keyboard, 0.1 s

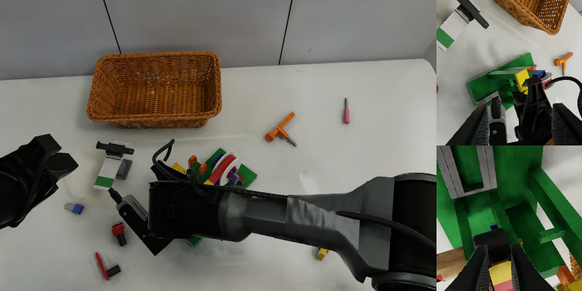R -42 590 248, 6 89 44, -71 -28 65, 14. L -204 387 194, 27 72 64, 70 -60 38, 40. Camera 684, 0 85 52, 100 0 0

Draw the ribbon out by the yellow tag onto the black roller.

R> x14 L> x1
